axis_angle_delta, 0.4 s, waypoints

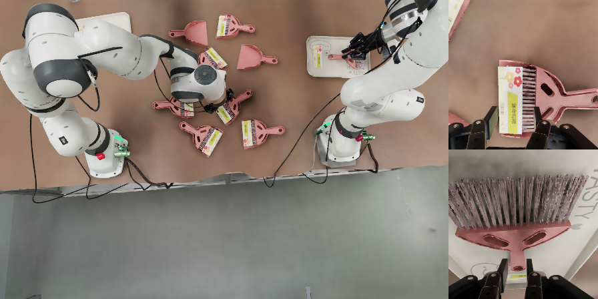R 360 -609 39, 4 63 -77, -99 11 4, 28. L 125 -2 66, 8 -14 -99, 50 -85 16, 51. Camera -315 8 1161, 22 -1 -98, -7 -100 -1

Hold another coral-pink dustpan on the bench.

right position: 0.7 -0.1 4.8; rotation: -0.09 -0.98 -0.20 2.1; gripper: 4.8
left gripper: 5.1
